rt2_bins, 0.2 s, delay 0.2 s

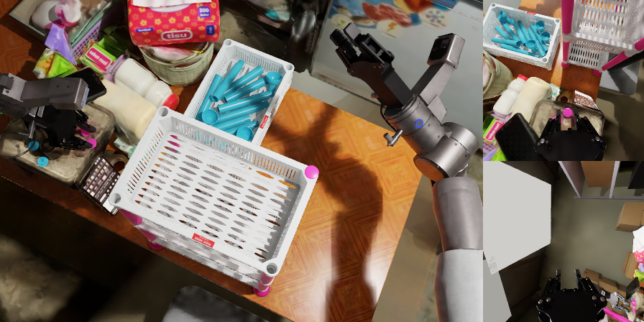R 603 51 441, 19 85 49, 19 45 -87, 29. L 356 434 198, 16 -48 -86, -95 -32 0, 25. Camera 172 17 1018, 30 14 -94, 43 -90 0

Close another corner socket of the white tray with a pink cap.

0 128 128 128 128 128 128 148 128 128 122 129 128 129 158
